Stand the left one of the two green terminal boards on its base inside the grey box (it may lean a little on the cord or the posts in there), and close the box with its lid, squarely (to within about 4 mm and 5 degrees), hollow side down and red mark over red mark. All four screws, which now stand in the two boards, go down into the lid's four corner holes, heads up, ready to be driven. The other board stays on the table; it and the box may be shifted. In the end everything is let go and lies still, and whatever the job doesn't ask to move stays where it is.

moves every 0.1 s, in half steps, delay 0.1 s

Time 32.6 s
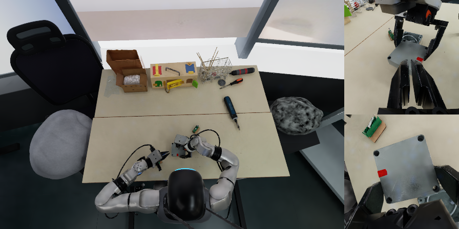C565 R510744308448586500503502600075e567707286 L497729301581536547549504413005e430699246

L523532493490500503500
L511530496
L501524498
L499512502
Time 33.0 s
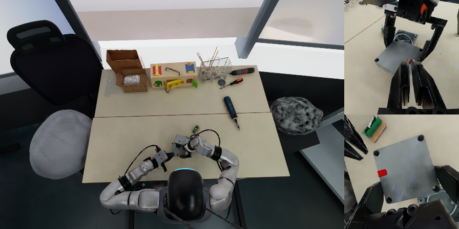C565 R510744308448586500503502600075e567707286 L502733300580538545549499413005e432706249

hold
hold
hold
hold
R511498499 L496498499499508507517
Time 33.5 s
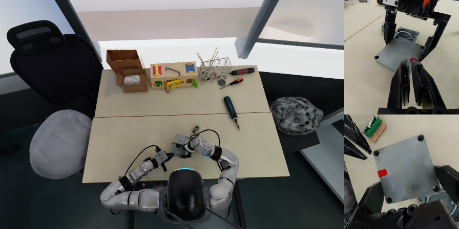C565 R510744308448586500503502600075e567707286 L502734300580539546550499413005e432706250

R521496499 L491498498497514513517
R540494498 L476502494491528531510
R549494495 L468502493487540543500
R542494495 L455504490483550555500
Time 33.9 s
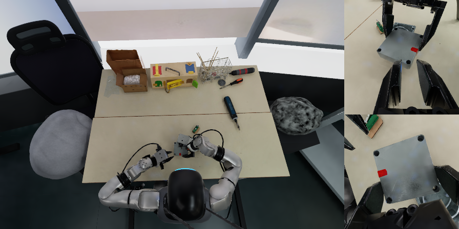C565 R515743309449586502504501600075e570706285 L500734299580549534537505407021e431702254

R528494494 L450508486479554560500
R513498493 L444518484484556566500
R506500495 L440522486492556569500
R502502494 L440526489506558568500
